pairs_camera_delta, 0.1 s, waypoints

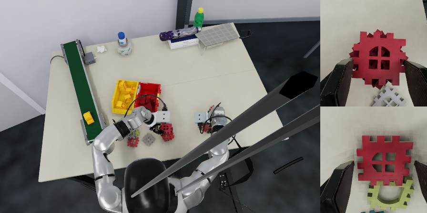R 238 98 1046, -12 44 89, 3 -89 45, 62. L 17 94 954, 59 39 71, -5 89 -45, 52. Camera 1004, -1 -44 -90

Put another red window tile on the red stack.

R: position x=+0 y=+0 z=+0 rotation rx=+0.0 ry=+0.1 rz=-0.1 grip=-3 | L: position x=+0 y=+0 z=-1 rotation rx=-0.2 ry=+0.2 rz=+0.3 grip=-20
